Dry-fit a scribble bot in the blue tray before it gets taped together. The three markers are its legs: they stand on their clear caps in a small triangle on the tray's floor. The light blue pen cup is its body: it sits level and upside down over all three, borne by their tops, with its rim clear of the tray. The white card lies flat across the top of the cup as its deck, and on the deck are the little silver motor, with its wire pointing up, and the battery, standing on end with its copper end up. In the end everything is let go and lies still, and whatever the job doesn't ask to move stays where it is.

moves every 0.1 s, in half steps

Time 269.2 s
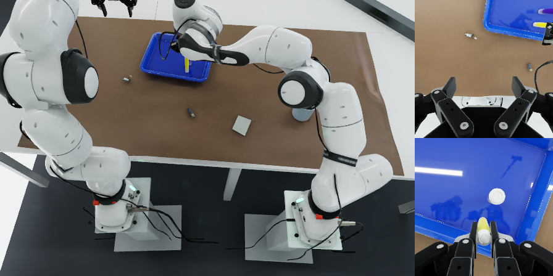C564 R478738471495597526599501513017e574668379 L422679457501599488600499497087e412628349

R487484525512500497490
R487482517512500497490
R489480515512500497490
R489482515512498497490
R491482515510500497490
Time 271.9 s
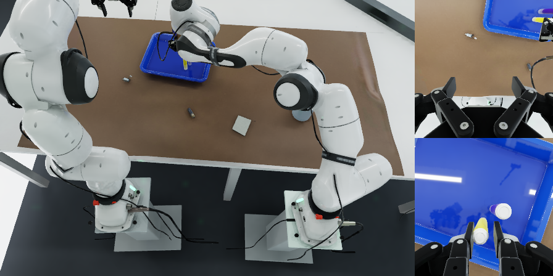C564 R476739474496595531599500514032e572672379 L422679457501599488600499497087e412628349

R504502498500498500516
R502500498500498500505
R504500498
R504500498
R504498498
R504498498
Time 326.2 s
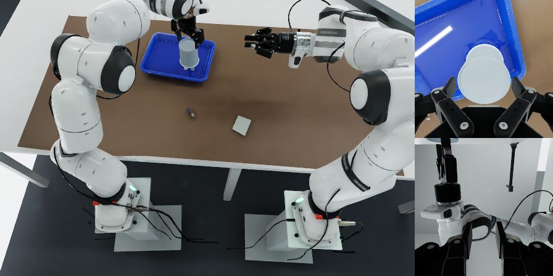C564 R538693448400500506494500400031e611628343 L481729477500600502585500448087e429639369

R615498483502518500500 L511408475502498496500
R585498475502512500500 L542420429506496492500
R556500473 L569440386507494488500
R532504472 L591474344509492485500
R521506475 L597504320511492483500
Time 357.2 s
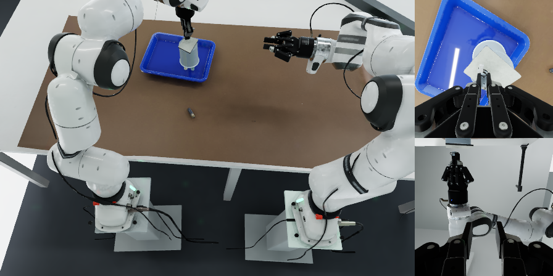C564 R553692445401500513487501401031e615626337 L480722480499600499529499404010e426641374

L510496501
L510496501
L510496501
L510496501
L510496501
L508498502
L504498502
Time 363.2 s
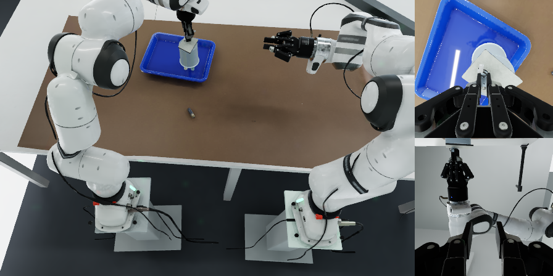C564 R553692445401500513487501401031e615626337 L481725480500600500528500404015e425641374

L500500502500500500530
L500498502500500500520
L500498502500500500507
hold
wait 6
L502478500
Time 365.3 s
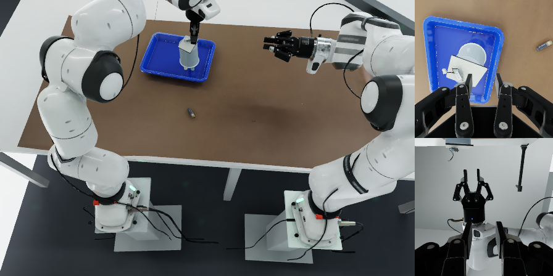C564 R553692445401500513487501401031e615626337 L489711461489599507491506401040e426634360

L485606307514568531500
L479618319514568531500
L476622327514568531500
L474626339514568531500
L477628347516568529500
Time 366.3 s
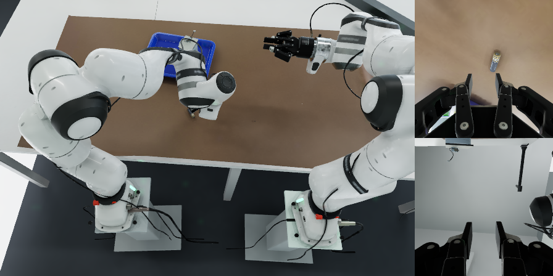C564 R553692445401500513487501401031e615626337 L494753411474590535420499440040e425628338

L479534451508518508500
L480520469508508504500
L481512477508504502500
L481508483506500500500
L481506485506498500500
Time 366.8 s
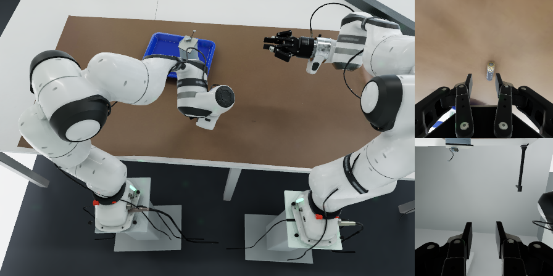C564 R553692445401500513487501401031e615626337 L494757407474589538415498447040e425628337

L481504487506496500500
L481502487506496500500
L481502487506496500500
L481504487506496498500
L483502489506496498500
L486496493
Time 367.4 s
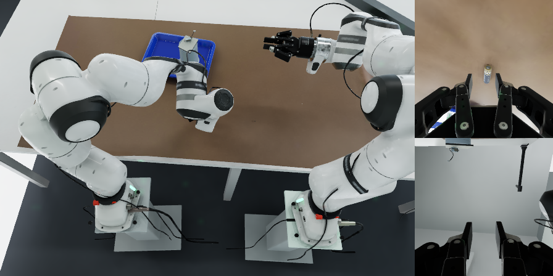C564 R553692445401500513487501401031e615626337 L492758406474588539416499446040e425628337

L490492499
L494488502
L498490502
L500496502
hold
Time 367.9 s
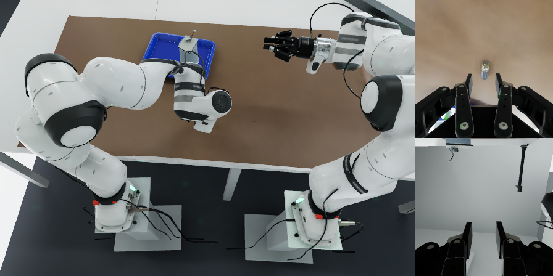C564 R553692445401500513487501401031e615626337 L491756406474588541416500446040e424627334

L502504500
L502506500
L502506500
L502506500
L502506502
L502504502
L502504502
L502504500
L502504500
L502504500
L502504500
L502504500
L504504500498500502530
L504502500498500502530
L504500500498500500530
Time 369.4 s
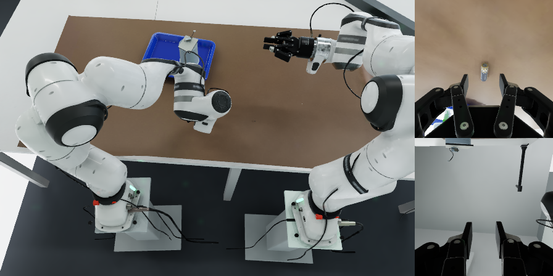C564 R553692445401500513487501401031e615626337 L491757405474588540416500446058e424627335

L504498502498500500518
L504496504500500500505
L504496502
hold
hold
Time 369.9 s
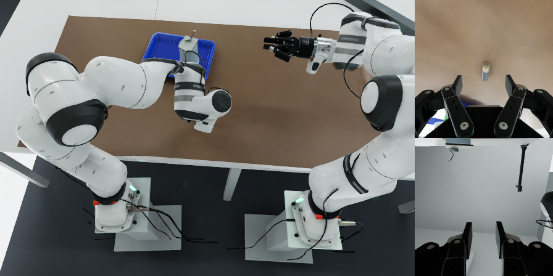C564 R553692445401500513487501401031e615626337 L491757406474588540416500446070e424627335

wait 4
L488510509
L481520519
L475530525
L474536530
L480540527
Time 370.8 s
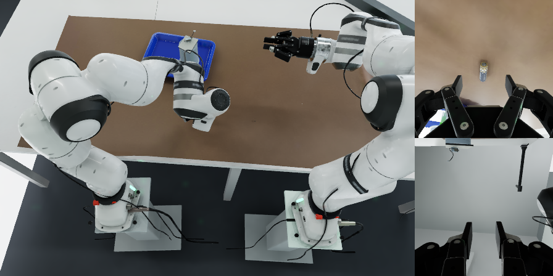C564 R553692445401500513487501401031e615626337 L489760408472588539416498445070e425628338

L485540523
L489538519
L491534517
L493526514
L495522512504500496500
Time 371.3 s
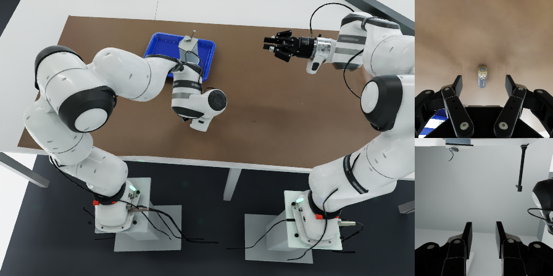C564 R553692445401500513487501401031e615626337 L486766411472588538416497446070e427629343

L497516512504500496500
L499512510504498496500
L501510510504498494500
L501508510506498494500
L501508510506498494500
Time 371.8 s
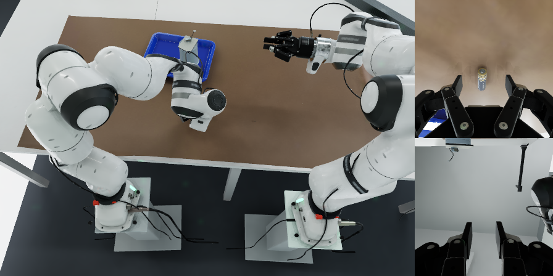C564 R553692445401500513487501401031e615626337 L486767411472588538416497446070e427629344

L501506510506500496500
L500506508504500496500
L500506508504500496500
L500506508504498496500
L500506506
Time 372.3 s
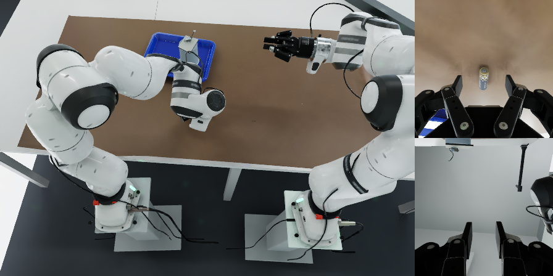C564 R553692445401500513487501401031e615626337 L486767412473588539416498446070e427629345

L498504502
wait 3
L500498496
L500498496
L500498496
hold
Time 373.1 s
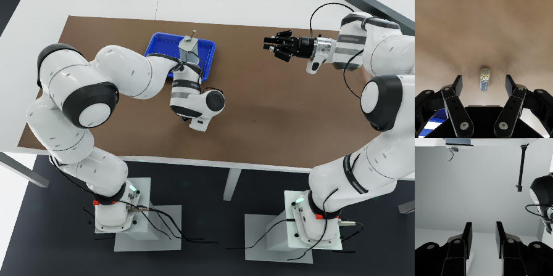C564 R553692445401500513487501401031e615626337 L486768413474588539416499445070e427629346

hold
L496498498
L496498500
L496498500
L496498500
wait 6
L498498500502500500460
L498498500502500500460
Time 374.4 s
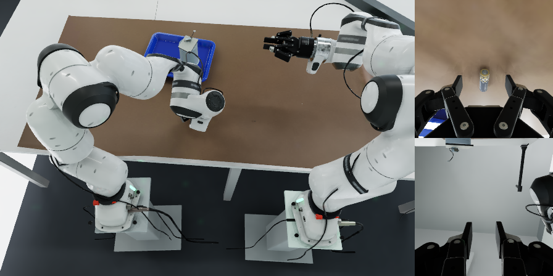C564 R553692445401500513487501401031e615626337 L486768412474588539416499445062e427629346

L498498500500500500460
L500496500500500500460
L500496500500500500461
L500496500500500500470
L500496500500500500483
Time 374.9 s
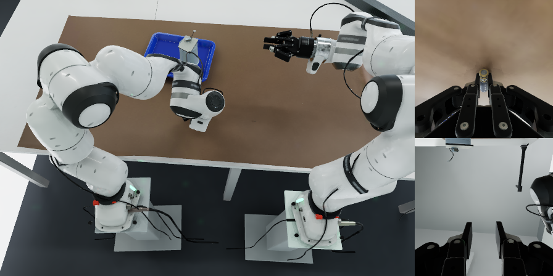C564 R553692445401500513487501401031e615626337 L486768412474588540416499445014e427629345

L500498500500500500486
L500498498500500500486
L500498498500500500486
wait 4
L498478498
L498456500
L496428506494496492490
L495406512491492486490
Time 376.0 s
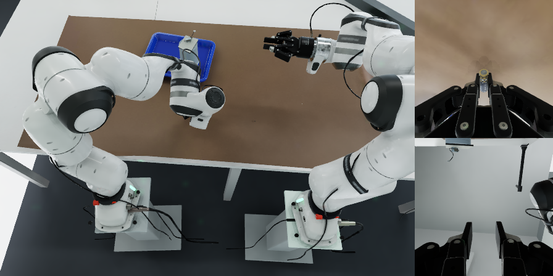C564 R553692445401500513487501401031e615626337 L487763413475589538417500444014e425628341

L490398529484484471490
L485400543477476455490
L485408553473472444490
L485414559470470438490
L488420561470468436490
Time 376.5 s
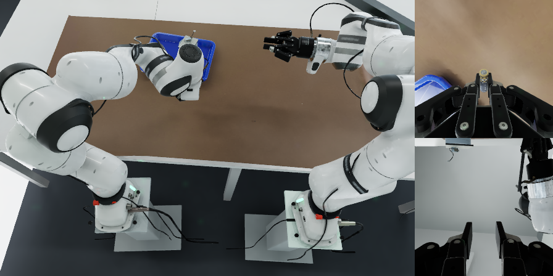C564 R553692445401500513487501401031e615626337 L484744421497598520431513429014e416626329

L493422558470468434490
L500422562470468434490
L504416566470468436490
L504416570468468436490
L504414574466468436490
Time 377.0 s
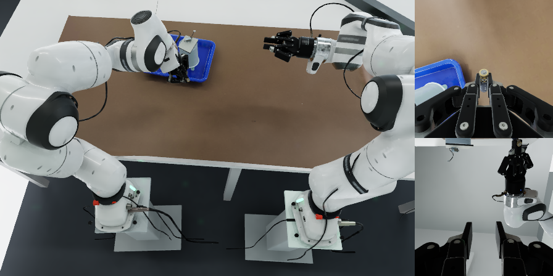C564 R553692445401500513487501401031e615626337 L481729431536593506458522412014e408626327

L503416580466468436490
L501418586466468436490
L500430596468468436490
L498444606468468436490
L490464641471470444490
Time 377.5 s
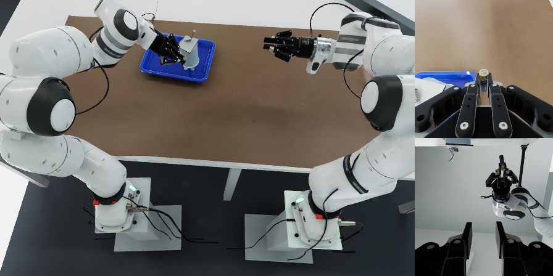C564 R553692445401500513487501401031e615626337 L479712442572570500487513402014e405626332

L482480671473472452490
L479498684478478461490
L479514684482482467490
L497538652489488477490
L517554623493492484490
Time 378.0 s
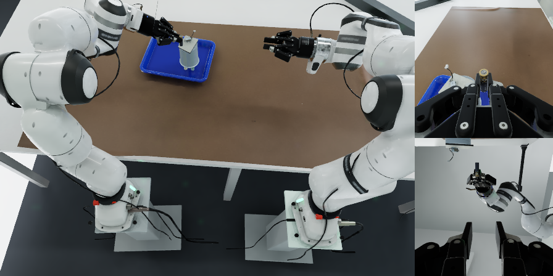C564 R553692445401500513487501401031e615626337 L476708464587550503503501400014e412629350

L527558587498496492490
L528550560
L521540545
L516530537
L510526535
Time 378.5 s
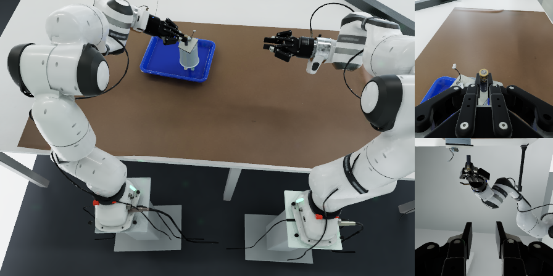C564 R553692445401500513487501401031e615626337 L481713469588548502504498400014e416631358

L506524534
L502526536
L502526536
L502526536
L502526536
L500526532
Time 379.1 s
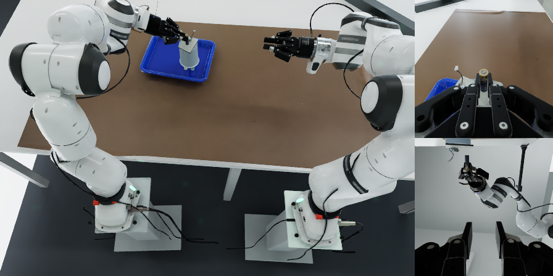C564 R553692445401500513487501401031e615626337 L481713471588547503504500400013e416632359

L498526526
L497518516
L496508508
hold
L498492494
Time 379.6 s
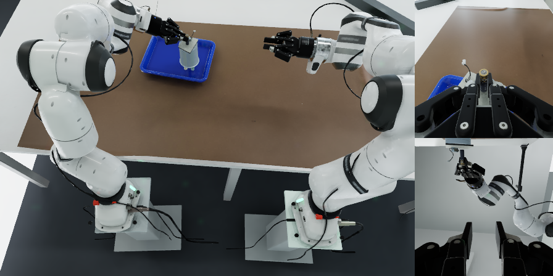C564 R553692445401500513487501401031e615626337 L481717474588548504504500400013e418634363

L500492492
L500494492
L500494492
L500494492
L500494492
L500494492
L500496492
L500498492
L498500492
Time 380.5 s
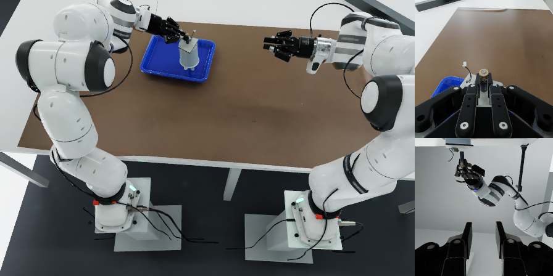C564 R553692445401500513487501401031e615626337 L481716474588548504504501400013e418633362

L498502492
L498502492
L500502494
hold
hold
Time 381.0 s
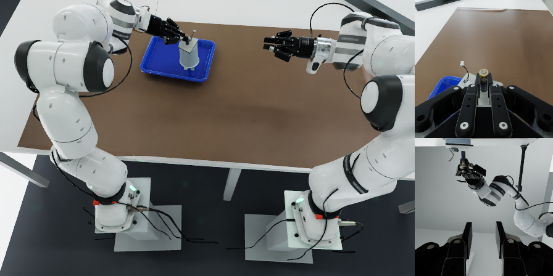C564 R553692445401500513487501401031e615626337 L481716473588547504504500400013e417633362

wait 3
L500506502
L500510502
L500516502
L500520502
L500516504
L500514506
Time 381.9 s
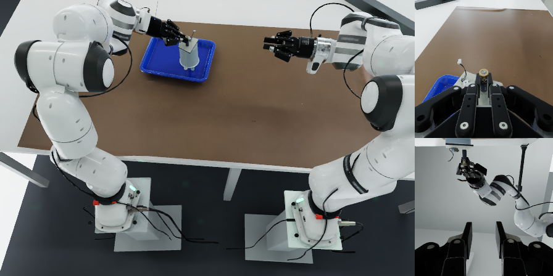C564 R553692445401500513487501401031e615626337 L481717472588547503504499400013e417633362

L500510508
L501510510
L501510510
L501510510
L501510510
L500508508
L500508508
L500506508
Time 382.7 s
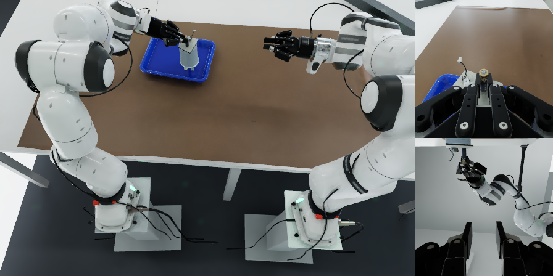C564 R553692445401500513487501401031e615626337 L481718473588548504504500400013e418633362

L500502506
L500500506
L500498506
L500498506
L500498506
L500498504
L502498504
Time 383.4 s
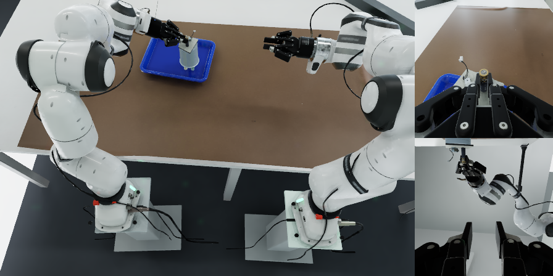C564 R553692445401500513487501401031e615626337 L481719473588548504504500400013e418634363

hold
hold
hold
hold
hold
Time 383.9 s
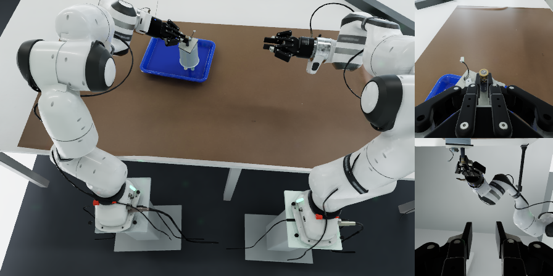C564 R553692445401500513487501401031e615626337 L481719474588548504504500400013e418634363

L500498498498500498530
L500498498498500498530
L500498498498500500530
L500500498498500500521
L500500496498500500509
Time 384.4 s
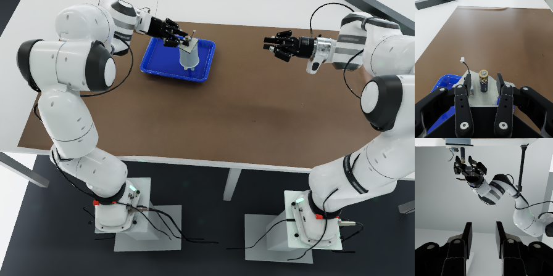C564 R553692445401500513487501401031e615626337 L481718474588548504504500400043e418634363

hold
hold
hold
hold
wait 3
L486488499
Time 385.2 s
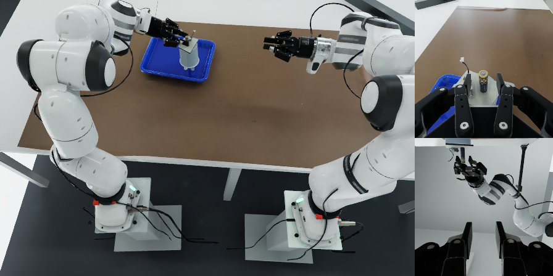C564 R553692445401500513487501401031e615626337 L481718474588547504505499400043e418634363

L472476498
L454462497
L440450494
L421452489502496504500
L407460485502492504500
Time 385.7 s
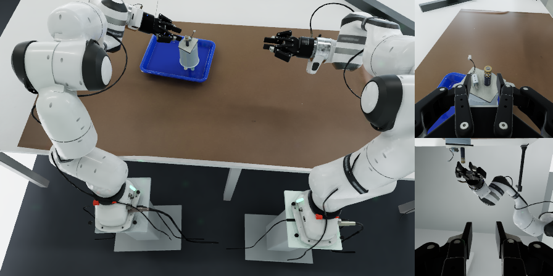C564 R553692445401500513487501401031e615626337 L473713476589546506507499400043e415633362

L405474482500490504500
L408486475500490504500
L430496470498492504500
L452498469498496504500
L470498468
